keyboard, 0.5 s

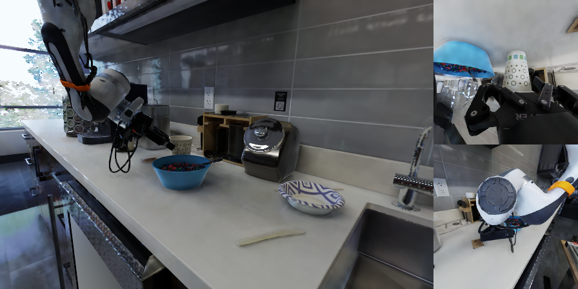R -150 181 769, 82 56 12, -17 3 98, 87. Camera 262, 1 21 98, 100 -3 0

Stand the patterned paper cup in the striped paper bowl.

> d18 r1 w1
